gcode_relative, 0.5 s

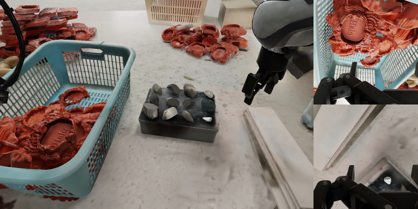R 480 -294 254, 0 0 -100, -50 87 0, 88. L 344 366 390, 47 1 -88, -2 100 0, 88. Camera -4 36 672, 75 -4 -66, -5 -100 0

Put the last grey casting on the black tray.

M2
